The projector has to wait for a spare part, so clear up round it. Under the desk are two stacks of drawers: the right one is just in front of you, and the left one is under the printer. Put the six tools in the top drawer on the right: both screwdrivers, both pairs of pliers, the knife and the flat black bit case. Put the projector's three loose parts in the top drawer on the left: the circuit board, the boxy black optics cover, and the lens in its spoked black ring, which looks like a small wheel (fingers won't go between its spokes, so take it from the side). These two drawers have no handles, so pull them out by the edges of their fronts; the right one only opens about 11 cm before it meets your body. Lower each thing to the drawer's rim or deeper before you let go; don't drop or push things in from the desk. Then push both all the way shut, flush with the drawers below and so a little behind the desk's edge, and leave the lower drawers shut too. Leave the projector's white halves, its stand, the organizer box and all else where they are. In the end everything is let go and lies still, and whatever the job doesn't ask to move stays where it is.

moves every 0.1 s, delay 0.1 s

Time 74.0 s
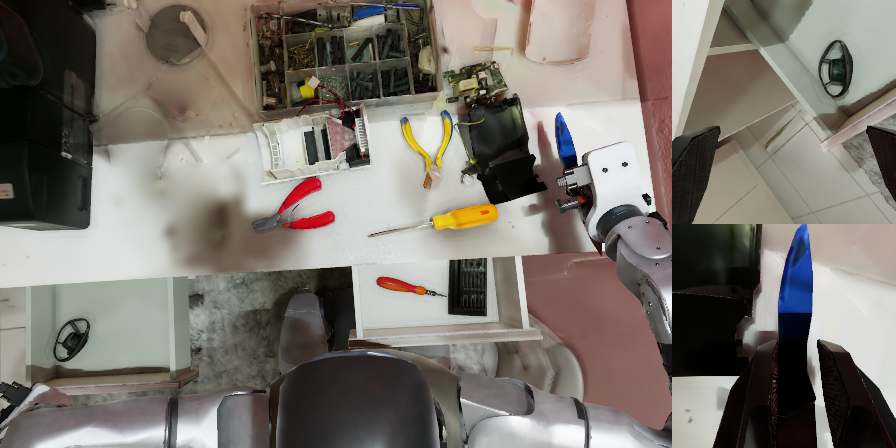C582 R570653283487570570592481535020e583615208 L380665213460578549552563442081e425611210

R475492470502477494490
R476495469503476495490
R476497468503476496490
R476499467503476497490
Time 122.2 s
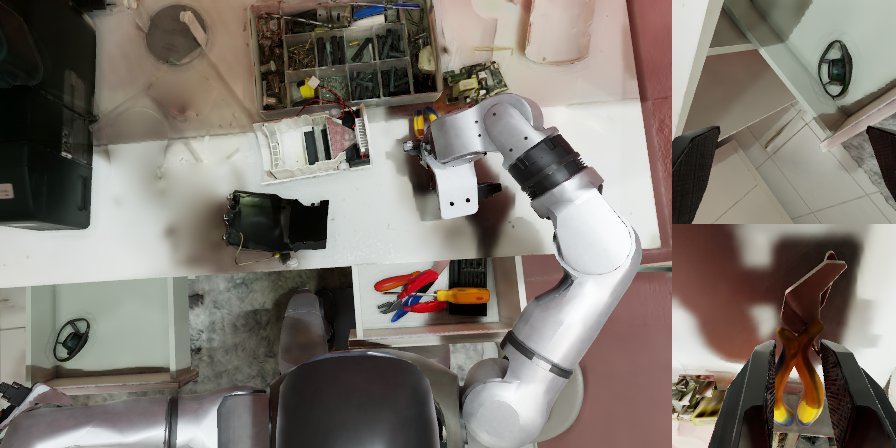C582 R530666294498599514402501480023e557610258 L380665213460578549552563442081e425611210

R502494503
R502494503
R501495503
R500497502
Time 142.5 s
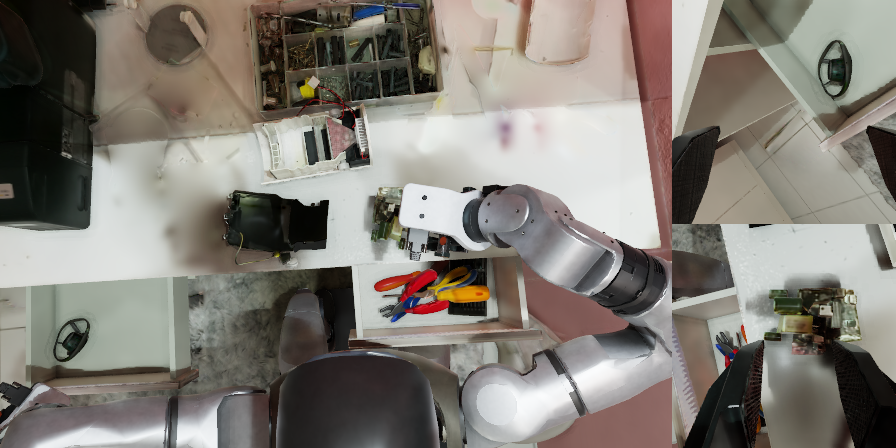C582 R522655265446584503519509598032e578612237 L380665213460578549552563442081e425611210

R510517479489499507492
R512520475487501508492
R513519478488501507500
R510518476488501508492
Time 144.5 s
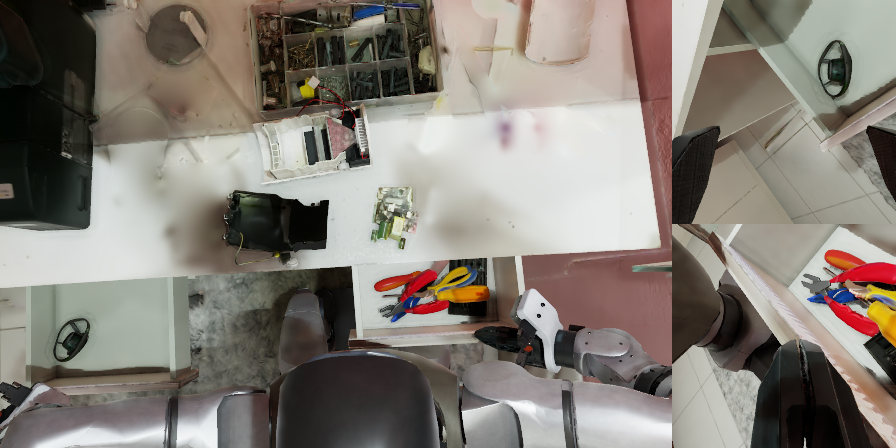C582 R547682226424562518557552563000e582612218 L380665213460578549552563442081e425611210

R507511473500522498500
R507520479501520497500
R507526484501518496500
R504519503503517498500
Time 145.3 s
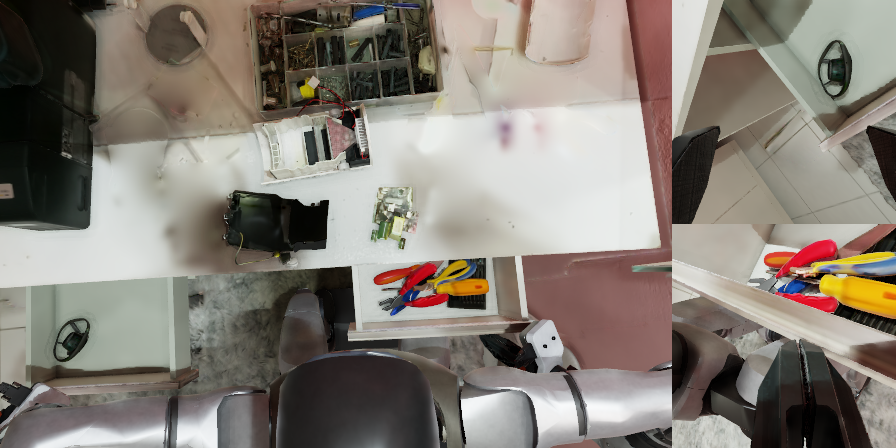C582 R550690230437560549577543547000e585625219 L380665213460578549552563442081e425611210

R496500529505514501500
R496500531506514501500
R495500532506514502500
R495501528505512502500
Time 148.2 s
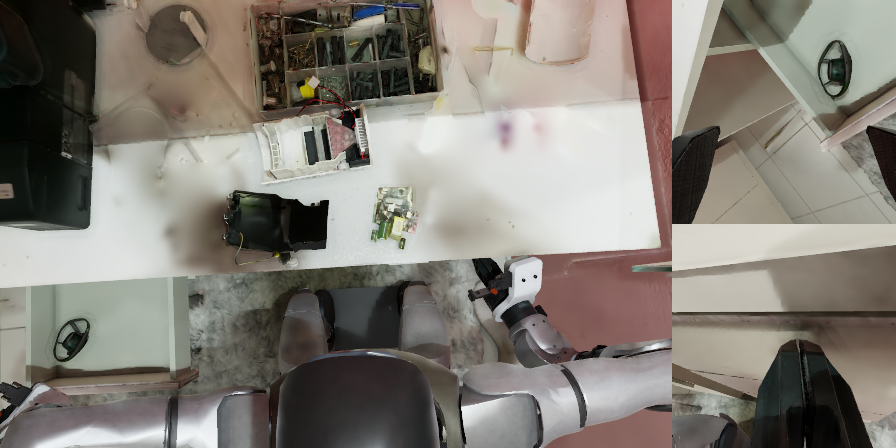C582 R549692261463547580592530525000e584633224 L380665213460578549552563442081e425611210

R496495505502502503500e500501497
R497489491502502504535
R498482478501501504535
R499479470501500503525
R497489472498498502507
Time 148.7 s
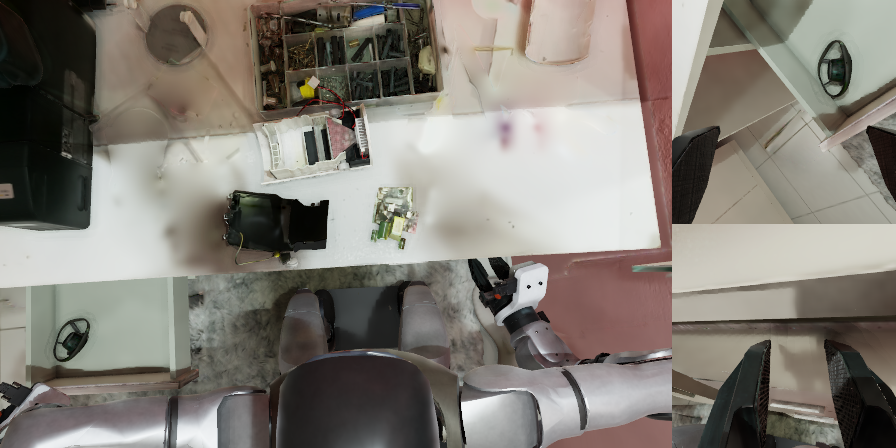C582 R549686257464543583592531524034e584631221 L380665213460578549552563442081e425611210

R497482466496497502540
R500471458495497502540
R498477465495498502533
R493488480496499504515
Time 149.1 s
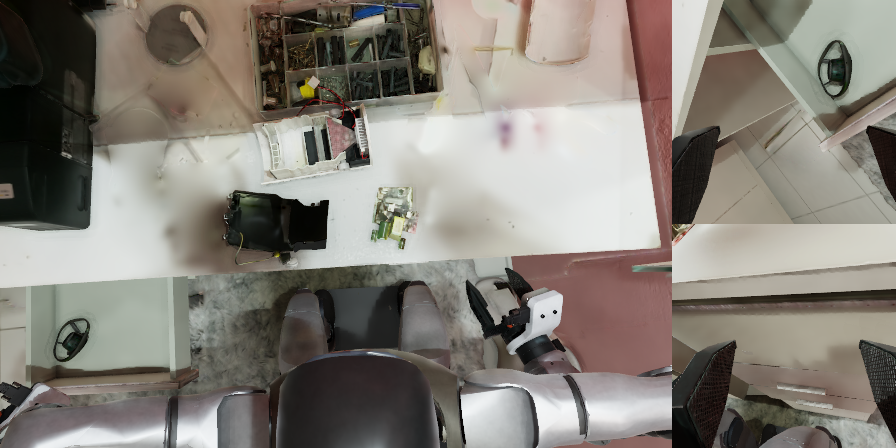C582 R550679249462544581592530526077e585626218 L380665213460578549552563442081e425611210

R495498489496500503505
R498501490495500501500
R499502490495500501500
R499503490495500501500
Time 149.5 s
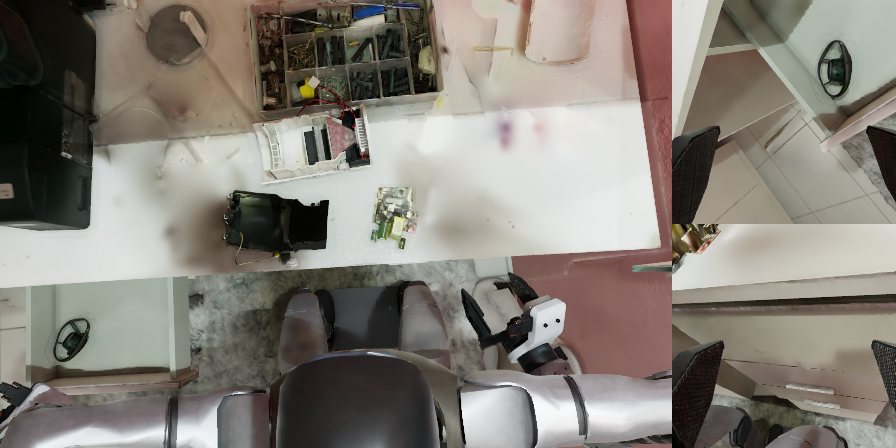C582 R549678248461543581591532527081e585625218 L380665213460578549552563442081e425611210

R499503492496501501500
R500502495
R499501497
hold
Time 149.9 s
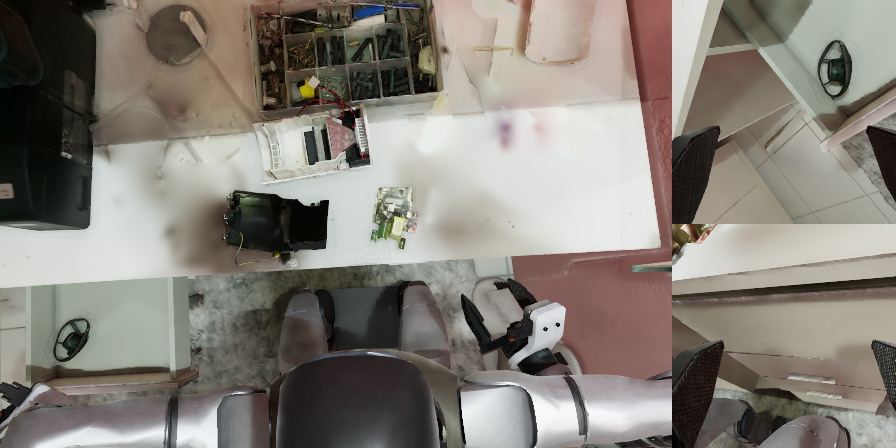C582 R549678246461545580591533525081e585625217 L380665213460578549552563442081e425611210

hold
hold
L507506512501502494500
L514513524503505488500
L514512528505505488500
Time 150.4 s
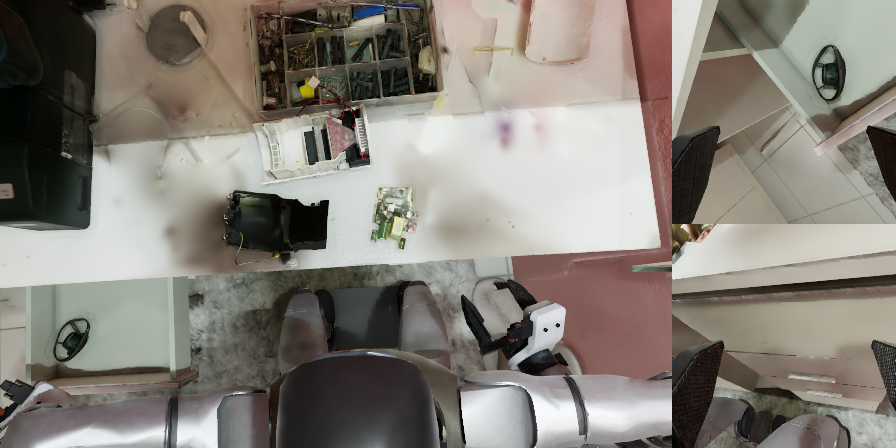C582 R549678246461546580591533525081e585625217 L383668216467581549555559441081e425611210

L516510531505506488500
L520511533505507486500
L517508529505506488500
L517505530505506488500
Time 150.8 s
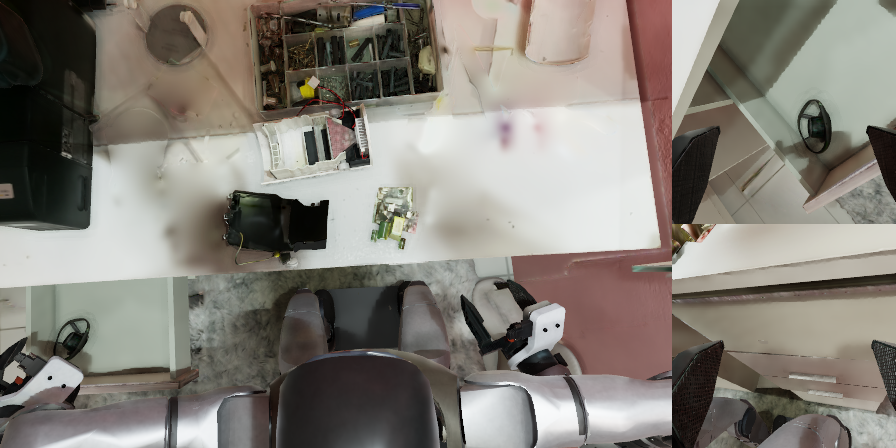C582 R549679246461545580591533525081e585625217 L390672226486583554560551438081e425612210

L522506533505507485500
L518504529506506488500
L519501529506507488500
L523500531505509486500
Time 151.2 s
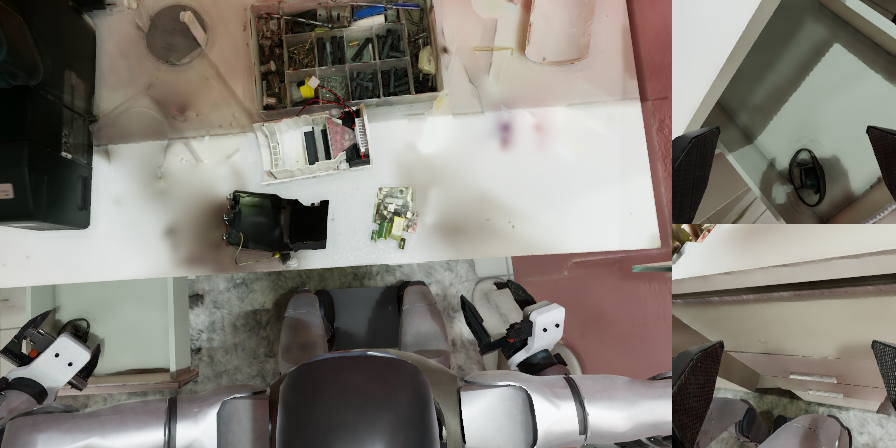C582 R549679246461545580591533525081e585625217 L396674233502583556562543435081e425613211

L518498528505507489500
L520497527504508489500
L524496529504510487500
L520495526505508489500
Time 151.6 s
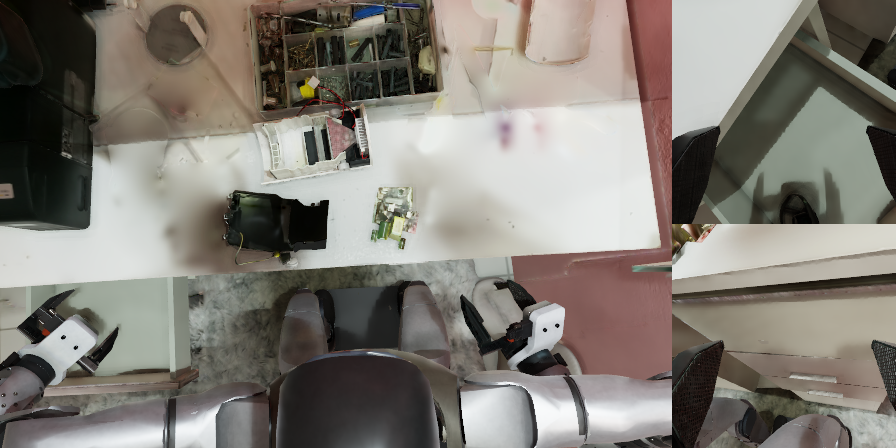C582 R549679246461545580591533525081e585625217 L404674241521579557560535429081e424614211

L521493526504508489500
L525491529503510487500
L521491525504508489500
L522489525503509489500
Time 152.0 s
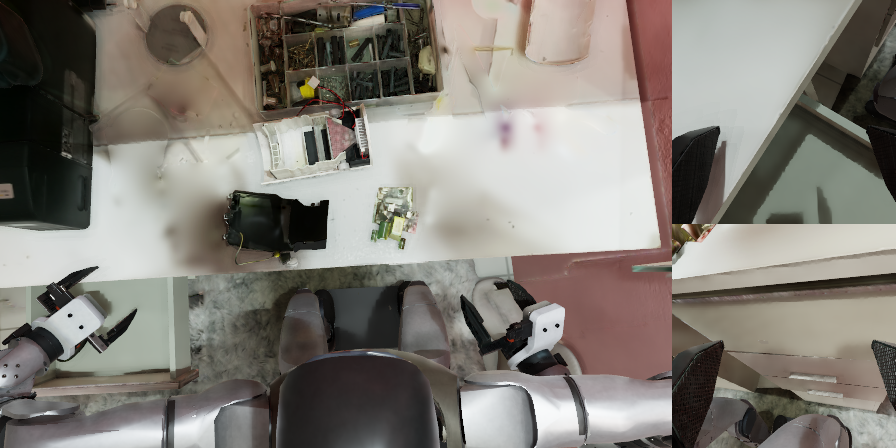C582 R549679246461545580591533525081e585625217 L412673248538575555557527423081e424615211

L527486527502512488500
L522487525503509490500
L523485523502510490500
L528483525501513488500
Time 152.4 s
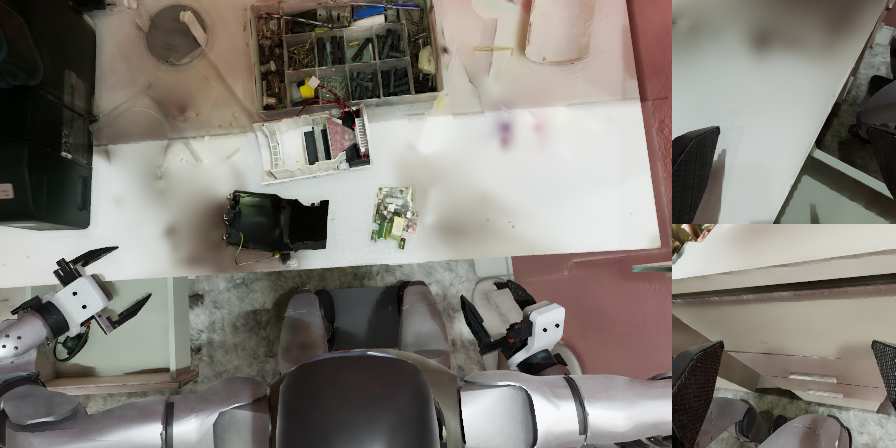C582 R549679246461545580591533525081e585625217 L419670254553570548551519416081e424616212

L524484523502511490500
L526484520500511492500
L530481521499513493500
L531481522499513493500
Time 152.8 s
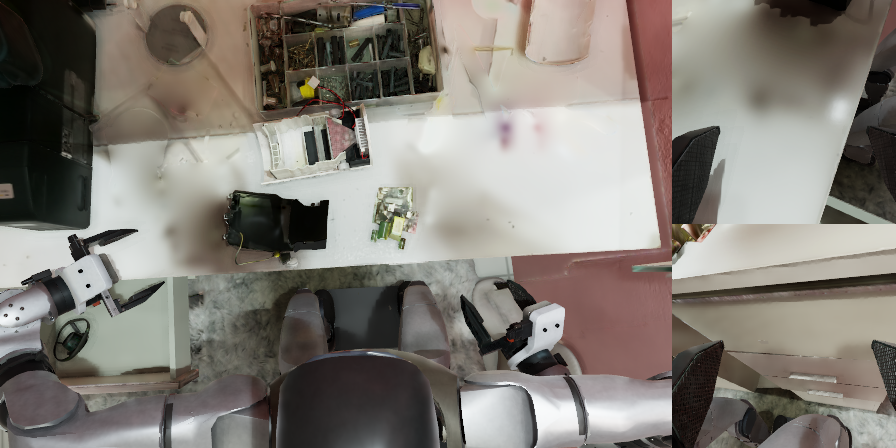C582 R549679246461545580591533525081e585625217 L428666260566564538541512409081e423617214

L532482520498513495500
L535481519498513497500
L540480520497514498500
L528484514499510499500
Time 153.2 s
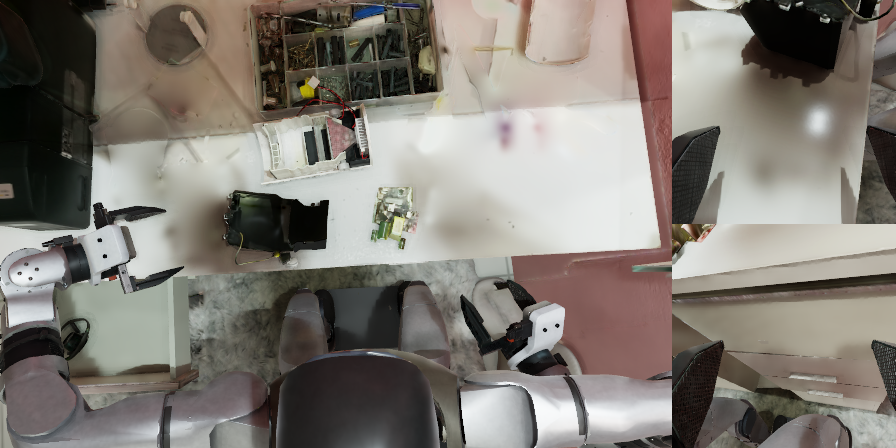C582 R549679246461545580591533525081e585625217 L439662266574563524528504404081e423618216

L529485512499510502500
L534483513500511505500
L541480515500513507500
L541482512499512511500
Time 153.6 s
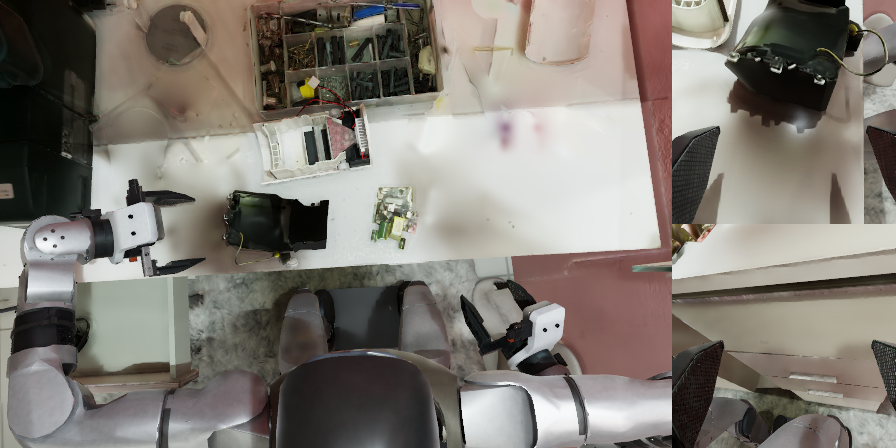C582 R549679246461545580591533525081e585625217 L450659268573568511516498401081e423618219

L542483510500511514500
L532486508501509512500
L531487506502508514500
L533486505503509517500
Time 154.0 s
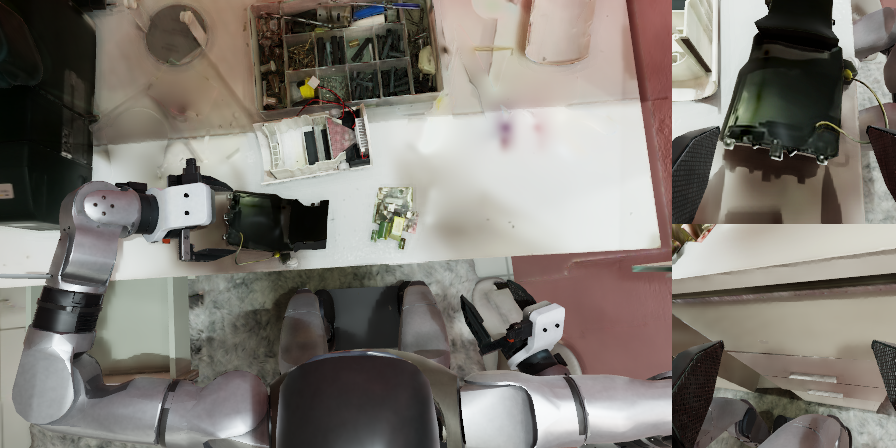C582 R549679246461545580591533525081e585625217 L461657270562578500507495400081e425619226

L538486503505510520500
L533488502505508520500
L521491502505504514500
L518492502505503512500
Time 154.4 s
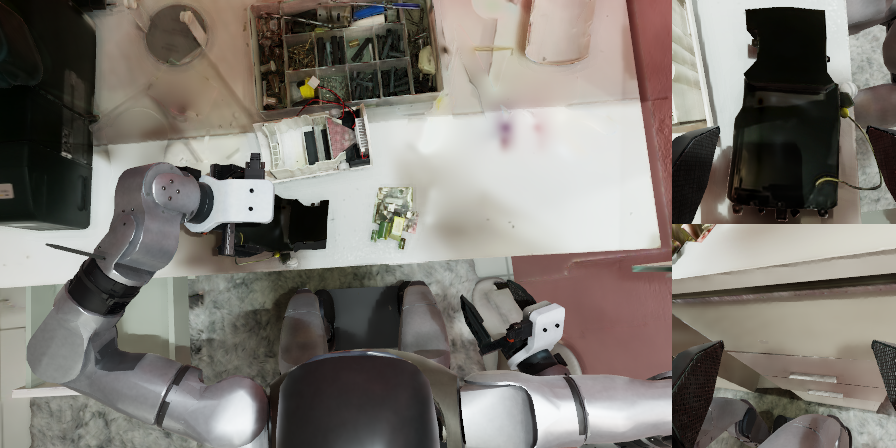C582 R549679246461545580591533525081e585625217 L473655270541591495497496400081e429618237

L518491502506504512500
L521490501507505512500
L513491502506503508500
L512491502506503506500
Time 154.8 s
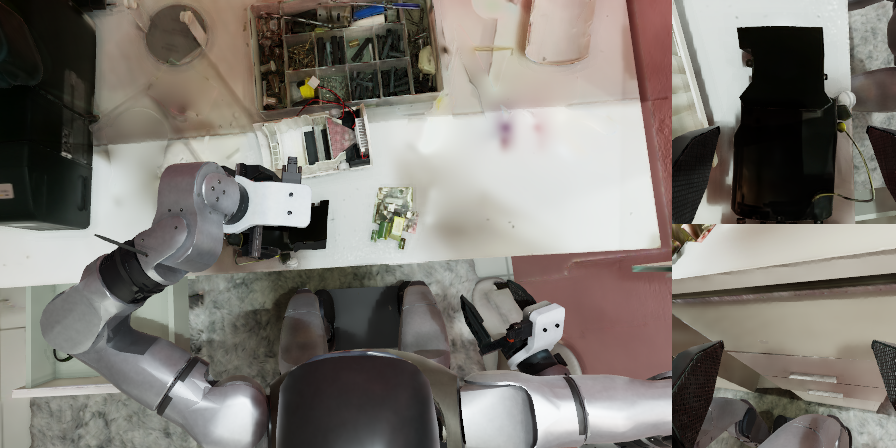C582 R549679246461545580591533525081e585625217 L477655269529596495494496400081e433615242

L513490503506503505500e512482508
L514489503507504506500e514480508
L514492500504503505500
L514494500504503504500
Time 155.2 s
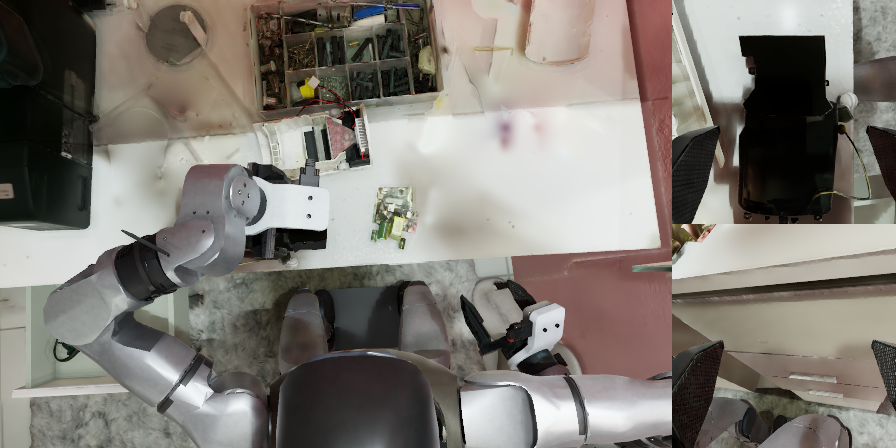C582 R549679246461545580591533525081e585625217 L479654269520598497493498400081e437611245

L514491501505504504500
L513490502506504503500
L510490502505503501500
L508490503505503499500e504490499
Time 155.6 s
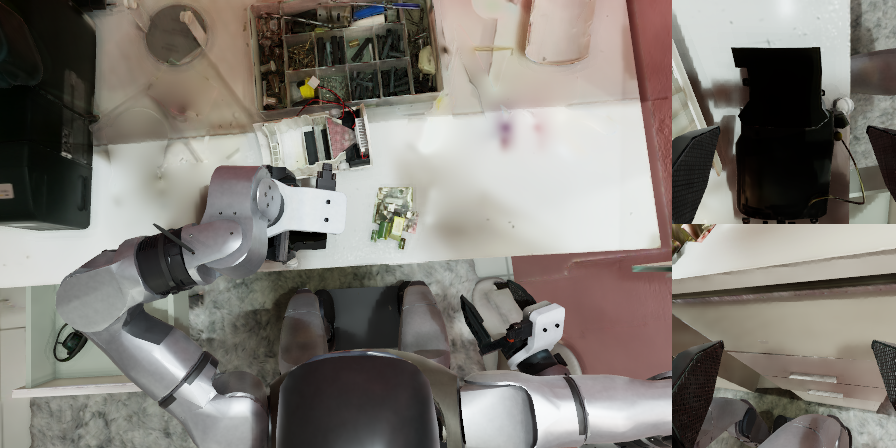C582 R549679246461545580591533525081e585625217 L481655268514599496493497400081e440609247

L508490503505503498500e503490498
L509490502504503497500
L508491503504503497500
L507491503504503498500
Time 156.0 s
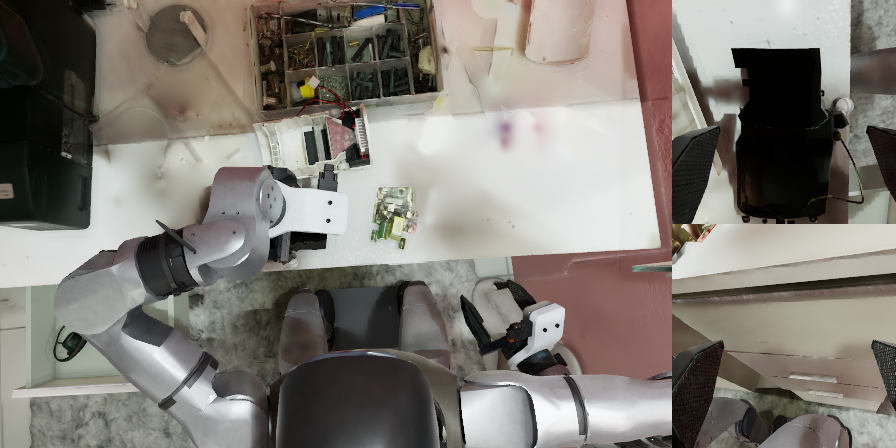C582 R549679246461545580591533525081e585625217 L482654269515599498492499400081e441608247

L505494502503502499500
L503496501
L501499500
hold
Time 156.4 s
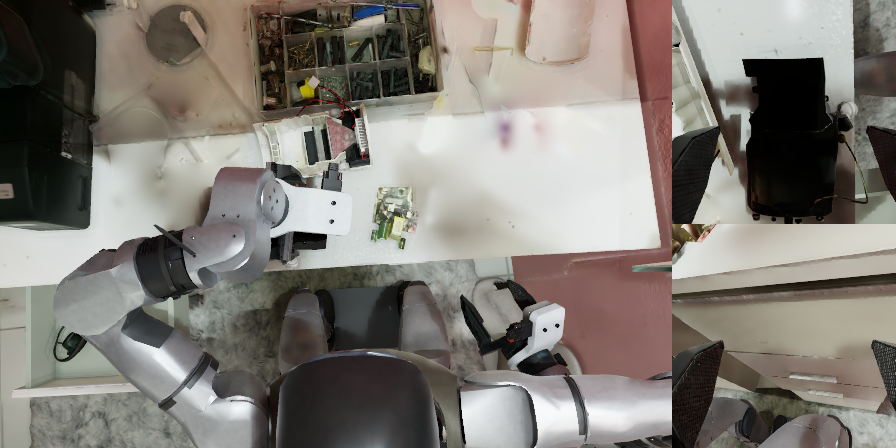C582 R549679246461545580591533525081e585625217 L483652269516599501490502401081e441608247

hold
hold
L501515500500500501500
L502530499500499503500
L502539497499499504500
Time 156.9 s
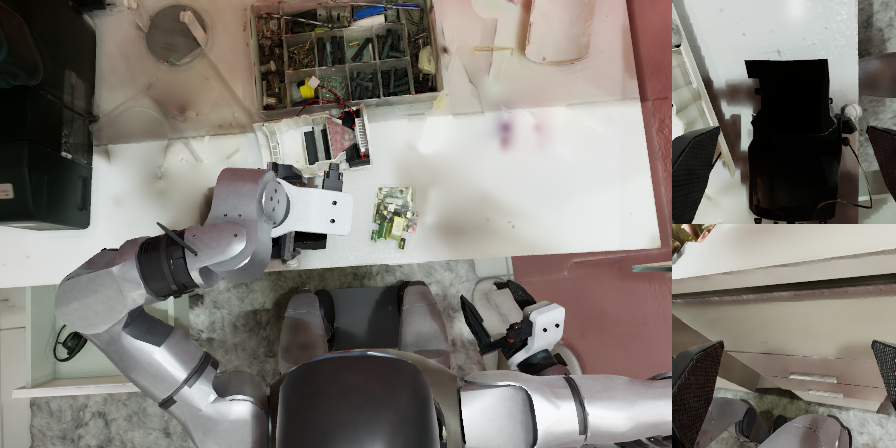C582 R549679246461545580591533525081e585625217 L483657269515599500490502400081e441610248

L502533498500499503500
L501528499
L501519500
L501512500
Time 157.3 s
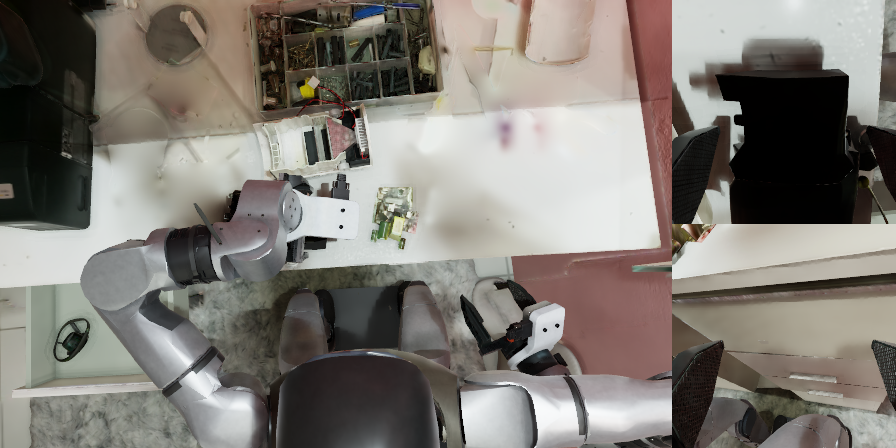C582 R549679246461545580591533525081e585625217 L484668269512599500491501400081e442616252

L500505500501501501460
L500503499500501501460
L500502498500501500460
L500502498500500500460
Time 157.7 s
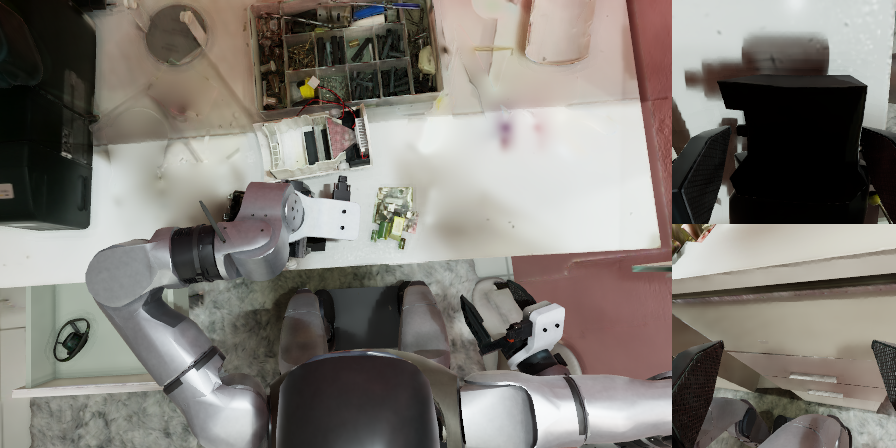C582 R549679246461545580591533525081e585625217 L484668269512599501491502400069e443617252

L500501499500500500460
L499494499
L499487498
L499475499499501499490
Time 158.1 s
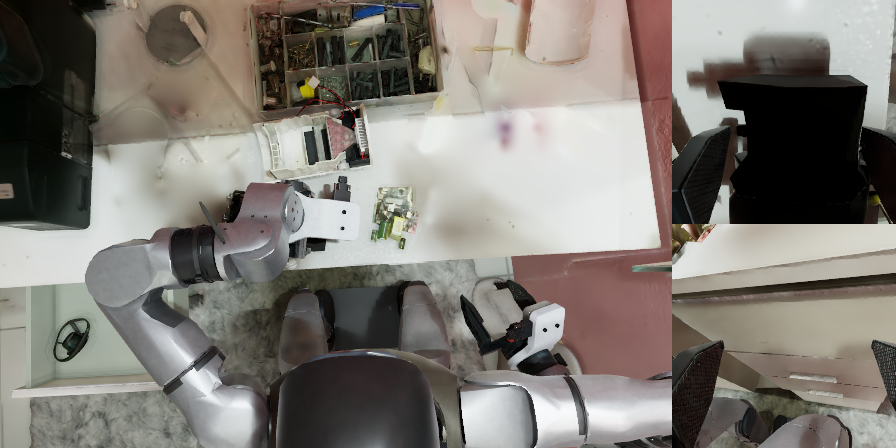C582 R549679246461545580591533525081e585625217 L484667269512599502491503400069e442615251

L500469499500501497490
L500479500
L500491499
L501497499
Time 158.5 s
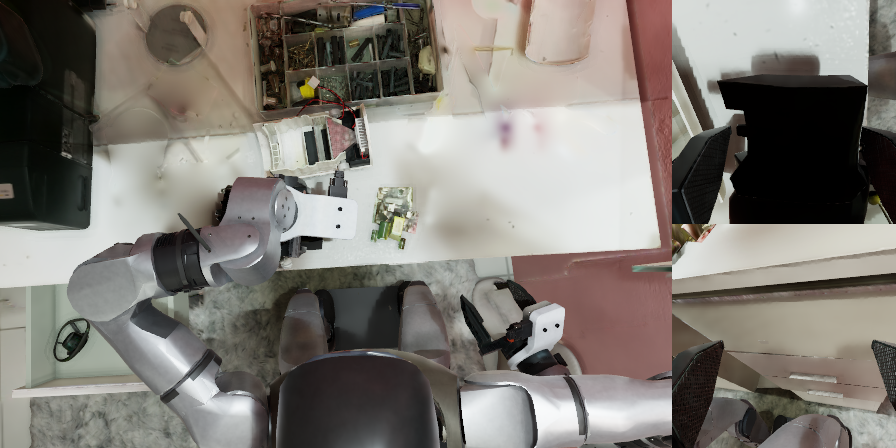C582 R549679246461545580591533525081e585625217 L484660269514599501490503401069e442611250

L500498500
L500498501
L500498501
hold
hold
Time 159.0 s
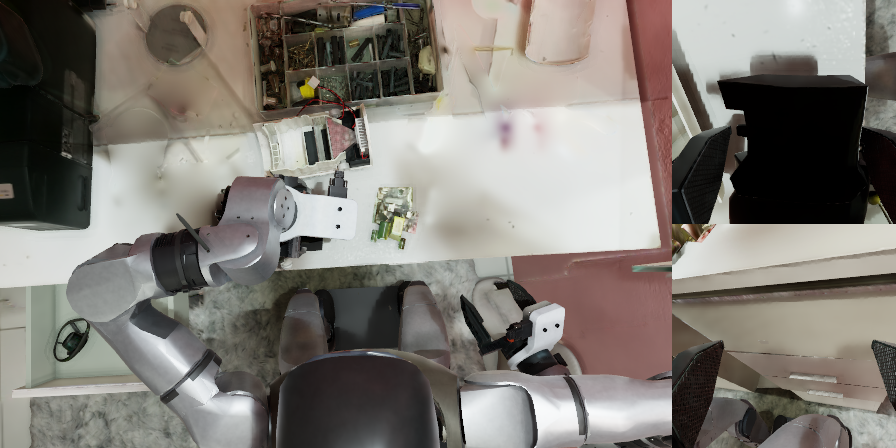C582 R549679246461545580591533525081e585625217 L484659269514599501490503401069e440611248

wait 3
L485499501501496498490
L471499502503492495490
L461500501504490494490
L477501500503496496490
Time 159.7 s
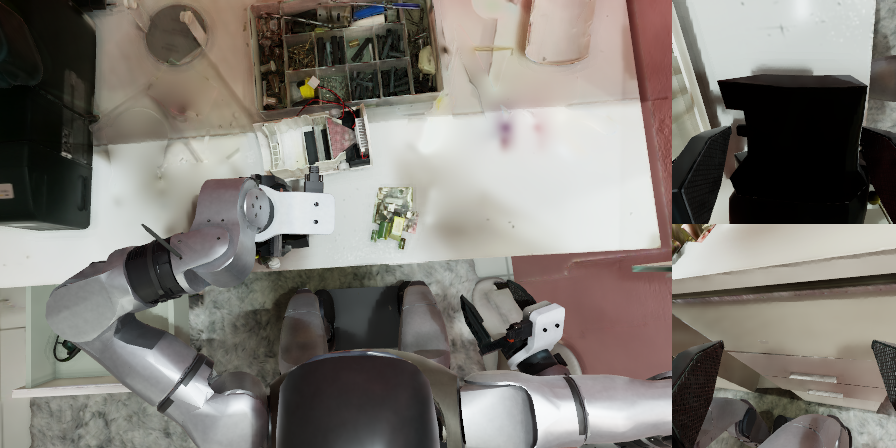C582 R549679246461545580591533525081e585625217 L474658270520598506503506400069e433612241

L477501499503497497490
L471501498503496497490
L461501498503493497490
L476502498502497499490
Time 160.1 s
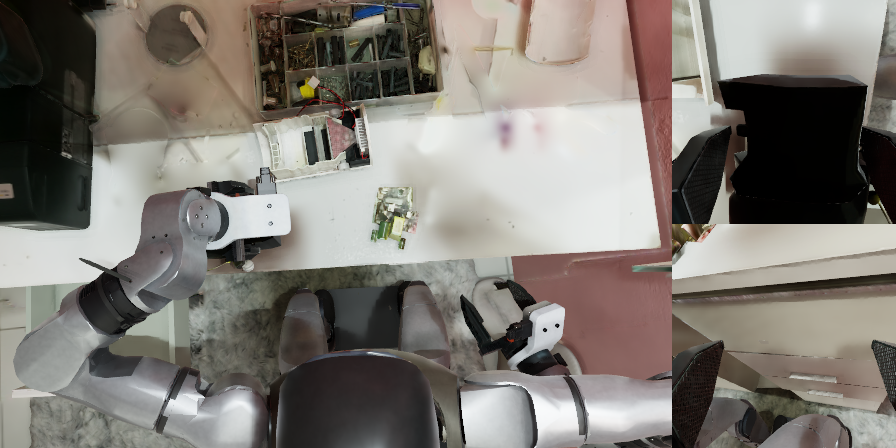C582 R549679246461545580591533525081e585625217 L464658269524597511510509401069e427613231

L476503496501498500490
L469503494500497500490
L460503492500494499490
L474503495
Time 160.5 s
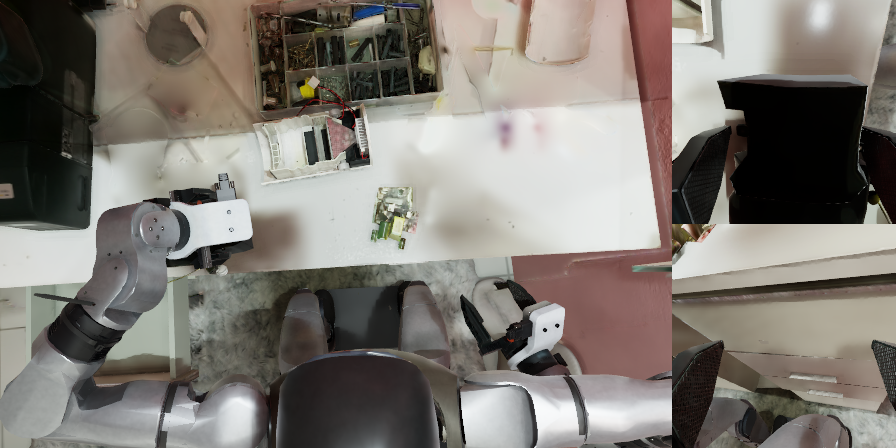C582 R549679246461545580591533525081e585625217 L453658267525596514517510402069e425613220

L474504492499498501490
L470505489498498502490
L460505486497496502490
L474504490498498501490
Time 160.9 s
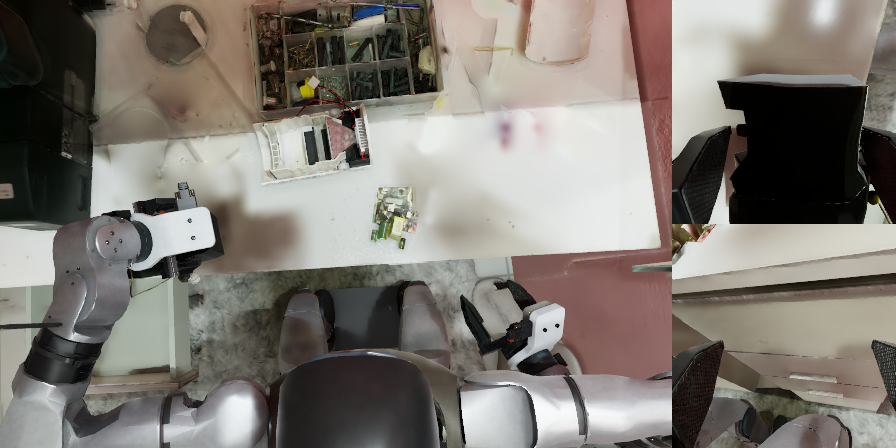C582 R549679246461545580591534525081e585625217 L442658264524596515521510403069e424613213

L474505488497499502490
L470506483495499503490
L462506480494498504490
L474505485496499503490
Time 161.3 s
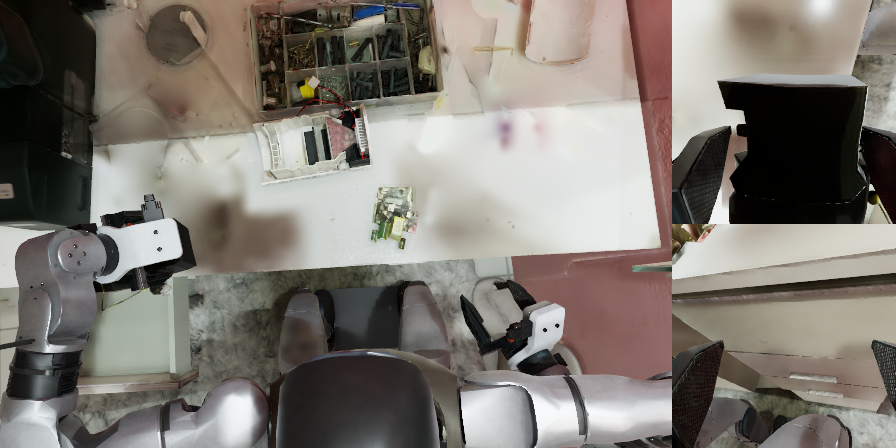C582 R549679246461545580591534525081e585625217 L432658260521597512523508403069e425612208

L474505483495500504490e503493494
L471506479493500504490e504492495
L466502479494500505490
L477498489499501504490
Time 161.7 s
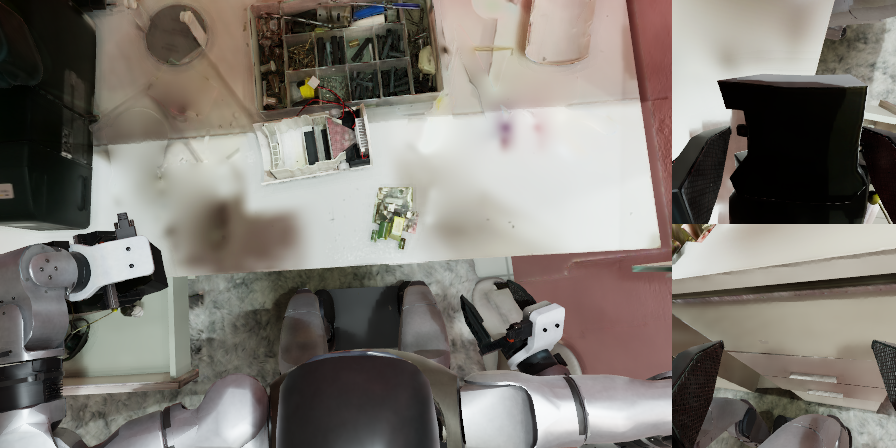C582 R549679246461545580591534525081e585625217 L422660253517598506523502403069e426611206

L476502482496501505490
L472506475492501506490
L466507470490501507490
L476505477493501505490
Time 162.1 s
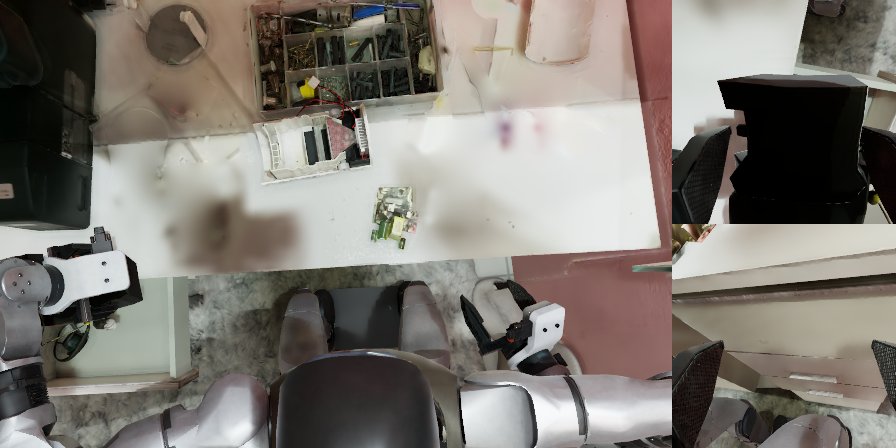C582 R549679246461545580591534525081e585625217 L413660248510599501521499402069e426610205

L476506476493502505490
L473507472491502506490
L467509468490502507490
L477507476492502505490
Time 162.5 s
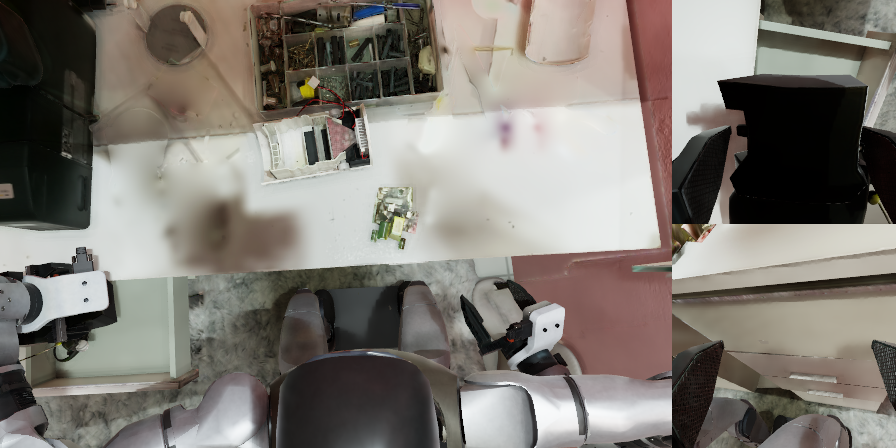C582 R549679246461545580591534525081e585625217 L404662240503600494519494402069e426610205

L478509475493503505490e500497506
L475512472493505505490e499498508
L471512471493506506490
L479507482497505504490
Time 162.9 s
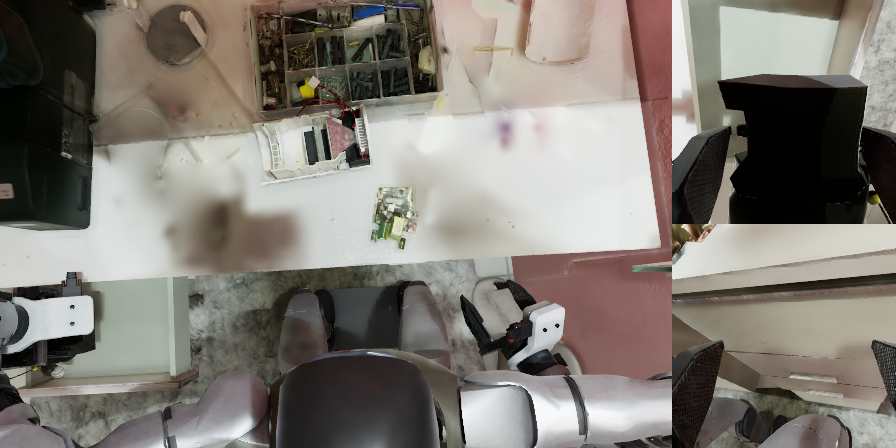C582 R549679246461545580591534525081e585625217 L395665233497599488513488402069e426610207

L484516476496506502490
L487525473496509501490
L488529469495511501490
L501530477497511497490
